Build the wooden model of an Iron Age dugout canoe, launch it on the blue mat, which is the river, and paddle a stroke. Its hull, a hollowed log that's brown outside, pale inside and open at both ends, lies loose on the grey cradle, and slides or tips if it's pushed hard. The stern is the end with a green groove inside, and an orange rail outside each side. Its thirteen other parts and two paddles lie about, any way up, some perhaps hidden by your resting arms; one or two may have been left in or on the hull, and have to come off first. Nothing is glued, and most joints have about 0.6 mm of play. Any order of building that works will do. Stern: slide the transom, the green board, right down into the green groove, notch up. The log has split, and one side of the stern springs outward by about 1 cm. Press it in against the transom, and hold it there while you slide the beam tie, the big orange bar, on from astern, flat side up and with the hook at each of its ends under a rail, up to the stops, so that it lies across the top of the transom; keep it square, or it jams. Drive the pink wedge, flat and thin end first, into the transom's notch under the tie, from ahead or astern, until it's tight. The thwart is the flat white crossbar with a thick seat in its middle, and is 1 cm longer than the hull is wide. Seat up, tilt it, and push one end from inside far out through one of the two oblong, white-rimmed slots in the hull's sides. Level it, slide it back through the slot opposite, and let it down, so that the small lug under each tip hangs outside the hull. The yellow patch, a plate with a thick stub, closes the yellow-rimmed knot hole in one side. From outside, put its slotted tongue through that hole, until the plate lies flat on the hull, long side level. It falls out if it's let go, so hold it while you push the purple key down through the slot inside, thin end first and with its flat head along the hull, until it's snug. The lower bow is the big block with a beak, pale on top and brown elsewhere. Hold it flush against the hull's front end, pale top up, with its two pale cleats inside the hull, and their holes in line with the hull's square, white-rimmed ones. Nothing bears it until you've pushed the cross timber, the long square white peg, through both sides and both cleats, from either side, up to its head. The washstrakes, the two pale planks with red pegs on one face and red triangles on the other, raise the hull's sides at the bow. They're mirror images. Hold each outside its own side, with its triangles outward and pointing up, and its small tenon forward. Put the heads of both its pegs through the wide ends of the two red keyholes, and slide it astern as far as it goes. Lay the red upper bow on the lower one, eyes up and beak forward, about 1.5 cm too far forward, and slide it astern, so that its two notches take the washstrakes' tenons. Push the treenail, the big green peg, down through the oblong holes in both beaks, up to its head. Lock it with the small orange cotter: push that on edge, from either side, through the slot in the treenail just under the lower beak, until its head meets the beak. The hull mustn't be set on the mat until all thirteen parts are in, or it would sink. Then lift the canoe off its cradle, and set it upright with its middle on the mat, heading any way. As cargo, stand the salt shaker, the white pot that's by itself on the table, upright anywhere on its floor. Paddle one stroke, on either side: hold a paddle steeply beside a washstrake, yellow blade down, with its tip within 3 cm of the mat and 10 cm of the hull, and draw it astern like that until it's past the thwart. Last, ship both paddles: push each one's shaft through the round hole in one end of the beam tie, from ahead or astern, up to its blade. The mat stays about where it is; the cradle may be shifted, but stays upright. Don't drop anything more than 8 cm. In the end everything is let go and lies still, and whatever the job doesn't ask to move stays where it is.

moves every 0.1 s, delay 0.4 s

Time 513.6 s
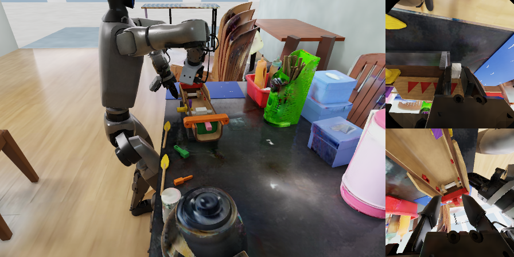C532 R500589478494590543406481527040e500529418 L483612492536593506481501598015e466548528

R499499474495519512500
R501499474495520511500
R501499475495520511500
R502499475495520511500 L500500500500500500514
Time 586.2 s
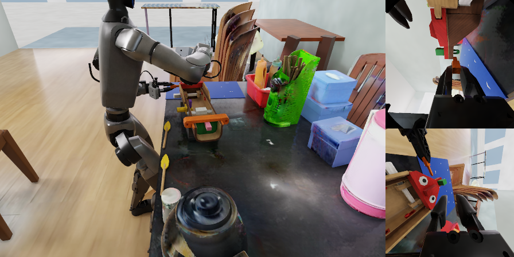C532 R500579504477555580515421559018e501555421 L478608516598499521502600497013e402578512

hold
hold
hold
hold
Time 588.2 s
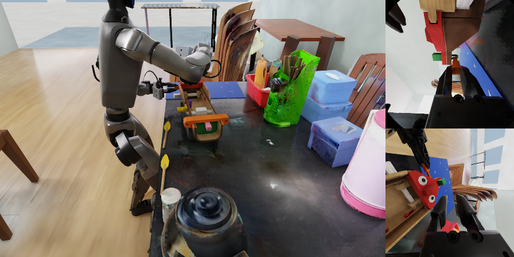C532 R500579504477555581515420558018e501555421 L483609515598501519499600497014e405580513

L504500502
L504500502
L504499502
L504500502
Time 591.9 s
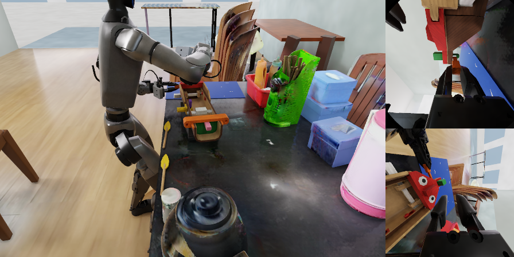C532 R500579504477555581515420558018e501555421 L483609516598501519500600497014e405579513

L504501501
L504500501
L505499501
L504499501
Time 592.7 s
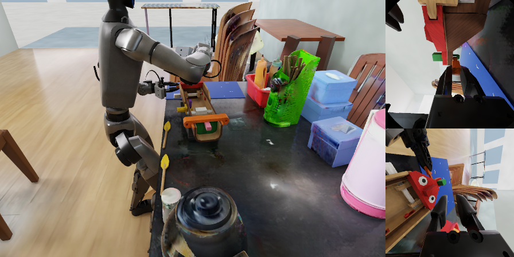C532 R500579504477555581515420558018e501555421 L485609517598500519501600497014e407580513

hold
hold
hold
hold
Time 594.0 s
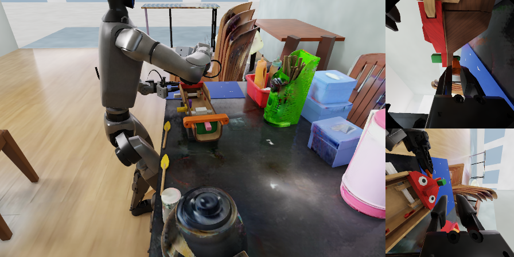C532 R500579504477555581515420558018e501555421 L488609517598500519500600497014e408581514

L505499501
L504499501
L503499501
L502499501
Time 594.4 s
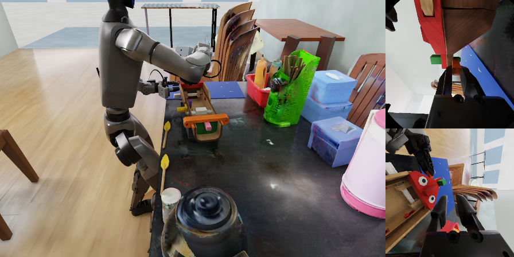C532 R500579504477555581515420558018e501555421 L489609517598501519500600497014e409581514

L502498501
L502499501
L502499501
L502499501
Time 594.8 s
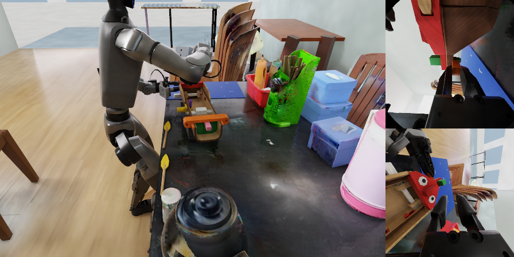C532 R500579504477555581515420558018e501554421 L490608518598500519500600497014e410582514

L502499501
L502499501
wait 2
R507502486494503500500 L500500500
R514504473489506500500 L499500500
R514503470488507501500 L499501499
R511503469488507502500 L499501499500500500514
R511504465486508502500 L499501500500500500514
R510504467487507501500 L499500500501500500511
R508504467487507502540 L491500498
R508505464487508502540 L483500497
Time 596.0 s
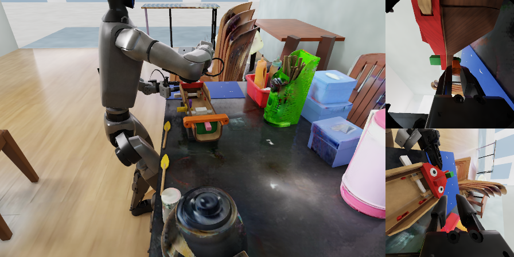C532 R505580495483564575519427566018e500551416 L490608518598500519501600497014e410582514

R508505467488508502540 L482499496
R506505466488509502525 L481498495
R505505464487509503513 L480498494
R505505466488509502500 L481498494
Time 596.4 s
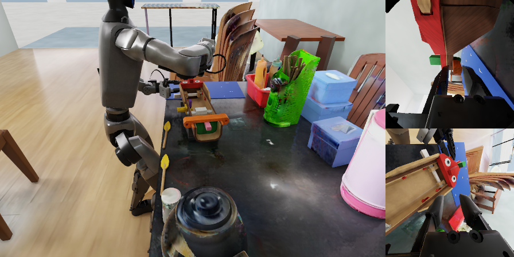C532 R508581483488575565526439575040e497545410 L489609518598500519500600497026e410582514

R504506467488509503500 L486496494496506500500
R504507463487510502500 L490493495491511500500
R504506467489510502500 L493494495490511500500
R503507466488510502500 L493493495488511500500
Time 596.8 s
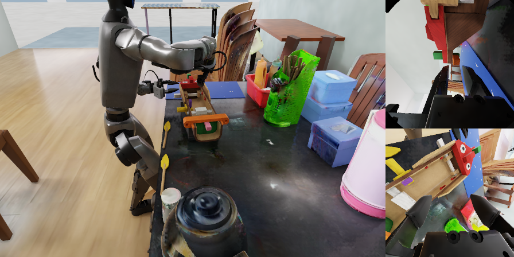C532 R511583471494584554535452580074e493540404 L483609517598500520501600497026e405579514

R502508463487511503500 L492492494486512501500
R503507466488510502500 L492493496488510501500
R501508466488511502500 L494490494487510501509
R501510462486512501500 L494488494485510501509
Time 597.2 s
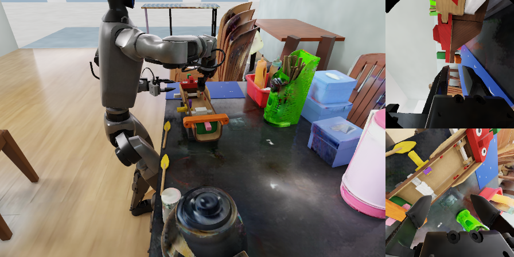C532 R513584460498590543545463581074e489536400 L480607515600501509500599490026e402575518

R501509467488511501500 L494489495488509501505
R501510466487511501500 L495488494486508502500
R502511461486512500500 L496485493485509503500
R502510465487510499500 L496487494487508503500
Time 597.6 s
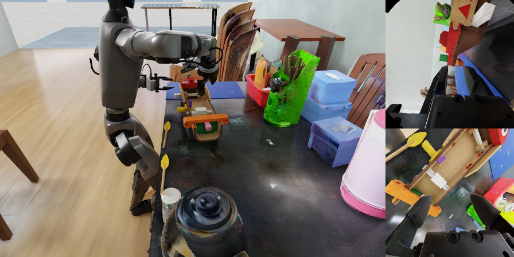C532 R513585448501595530554474580074e485532398 L478604514600503496496597476031e402571523

R502510464487510498500 L497485493486507503500
R502512460486511498500 L497484492485508504500
R501511463487511498500 L498485494487507503500
R500512463487510497500 L499484493486507503500
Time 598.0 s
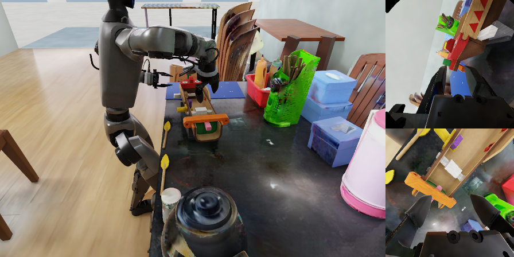C532 R514588438504599516564485575074e482529397 L477599512599503484491592463034e402566527

R499513460485511496500 L499482492485507504500
R499513461486510497500 L499483493487507504500
R498514462487509496500 L501482492487506503500
R496516459487509495500 L502482492486506504500
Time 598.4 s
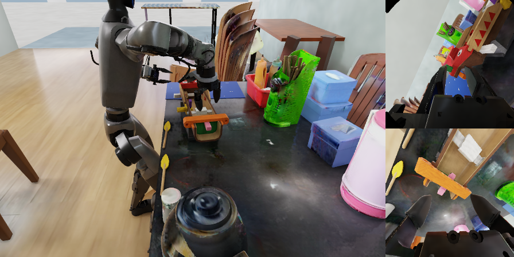C532 R514591427507600503572493569074e479527396 L477594509597503474484585450034e402562531

R494517457486509495500 L502481492486506504500
R490518458487510495500 L503480492486506504500
R487519458488510494500 L504480491486506504500
R484520456488511494500 L505479491486506505500
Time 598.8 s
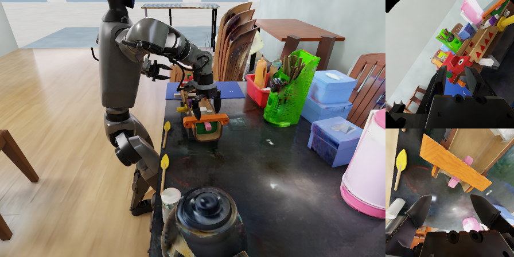C532 R513595416511599489579499562074e478526396 L477589506594503466476576439034e403559533

R489513468491507496500 L503487494490503504500
R487511468491508496500 L504488494490503504500
R482512465491509496500 L505486492489504505500
R477515458489512496500 L507483491488506506500
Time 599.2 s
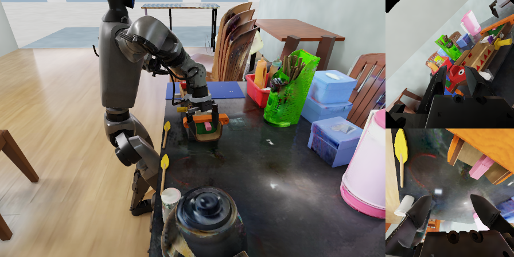C532 R510601404515596476585500552074e477526396 L478582503591501458467564431034e405556536

R474513456488512497500 L509484490487506508500
R472510455487513498500 L511487490487506509500
R472507454487512498500 L511489490488506509500e507504502
R471503454486511498500 L511494489489506511500
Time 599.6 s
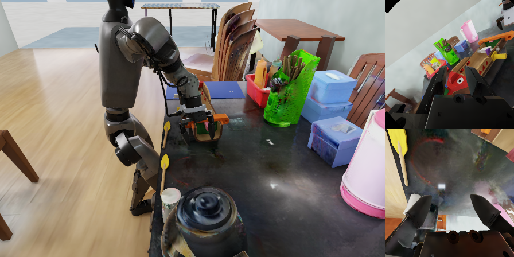C532 R507605395519592466590498544074e478527395 L480577500588499453461554425034e407554537

R470500452485511498500 L513496489490505512500
R469498452484511499500 L514498489491505512500
R468495452484510500500 L512504488492506513500
R467491452483509501500 L512507488493506514500
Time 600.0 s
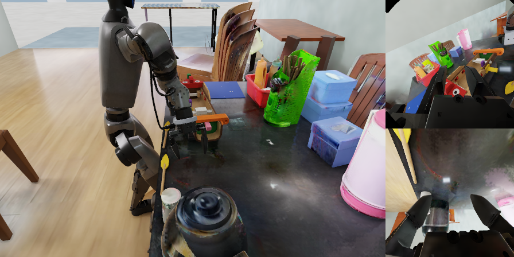C532 R500609383519587455594496533074e479530395 L483572496584500446450538422034e411554539

R467489452482508501500 L512508488494506515500
R475492466487506502500 L512511484495508517500
R482494478492503503500 L512514481496510520500
R487494486495502504500 L512518479497510522500
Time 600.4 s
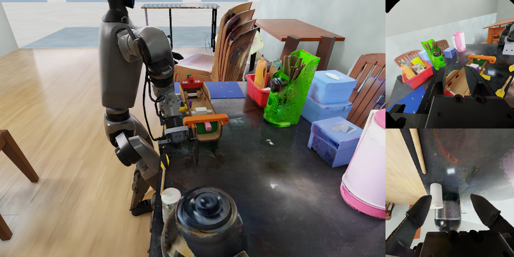C532 R493609371517579441597496523074e479532394 L488571491579503439440524423034e416557539

R488496489496501504500 L511521480499510523500
R488495488495501504500 L508521479500510523500
R489495488495501503500 L507521479502510523500
R488495489496501503500 L505520480504510523500
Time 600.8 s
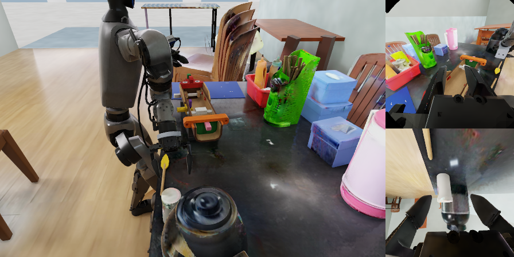C532 R490608363516573433598495518074e479534394 L492572486572511432431510429034e422561540

R488496489496501504500 L504519481506510522500
R487497490496501504500 L501518483508509521500
R488496489496501504500 L500517483510509520500
R488496489496501504500 L499516485512509519500
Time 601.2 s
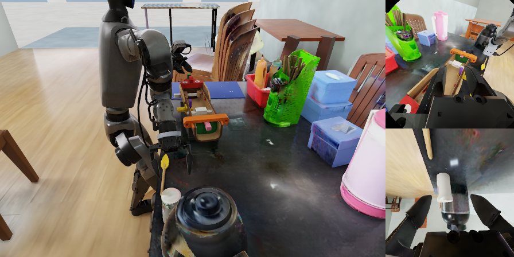C532 R490608363516572433598495518074e479534394 L496579476555528421420488441034e436564538

R488496490496501504500 L499515487514509517500
R488496489496501504500 L497513491515508516500
R488496489496501504500 L496511492517508514500
R488496489496501504500 L496510494518508512500e528488478
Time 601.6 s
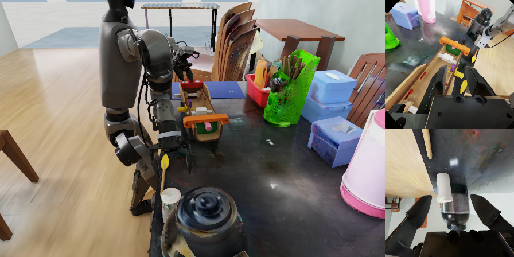C532 R490608363516572433598495518074e479534394 L496584468534546418417474451034e450563534

R488496489496501504500 L496509496519508510500e526487476
R488496489496501504500 L497507500520508507500
R488496489496501504500 L499505502520508505500
R488496489496501504500 L499504502520508503500
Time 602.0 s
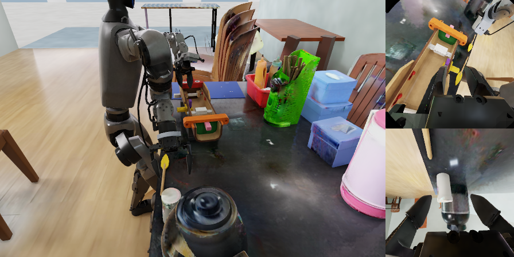C532 R490608363516573433598495518074e479534394 L493588462513565425416467457034e462558528

R491496492497500503500 L499504503521508502500
R495497495 L500503505521508500500
R498498497 L501503506521508499500
L504502508520507497500e510471477
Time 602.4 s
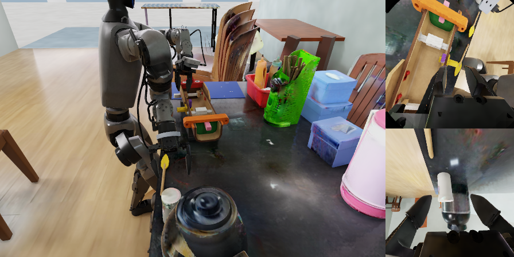C532 R489607362515572432598496518074e479534394 L491591461499581442413470460034e470553519

R499499498 L506502509520508495500e508470477
L506501510519508495500
R499499498 L506502509518509495500
R499499498 L508500507512505495500
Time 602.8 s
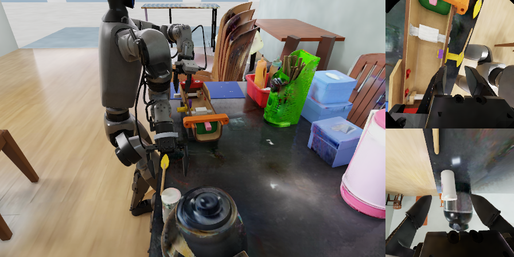C532 R487607361513571431599498517074e479534394 L489593461492593465408479466034e475546510

R500499499 L510499508510504495500
L510498508510504495500e499483487
R499499498 L511497508512506493500e498480484
R499499498 L508498505507503496500
